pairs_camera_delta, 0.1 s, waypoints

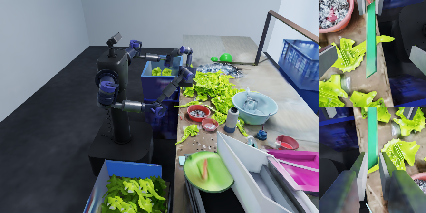R 219 -156 1890, 16 40 90, 96 15 -24, 13. L 234 -197 1943, -15 98 10, -96 -17 23, 90. Camera 1135, 0 -83 -56

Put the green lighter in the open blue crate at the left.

R: position x=+0 y=-8 z=-6 rotation rx=+0.4 ry=-0.5 rz=+0.0 grip=-13 | L: position x=+0 y=+1 z=-1 rotation rx=+0.3 ry=-0.6 rz=-0.3 grip=-1
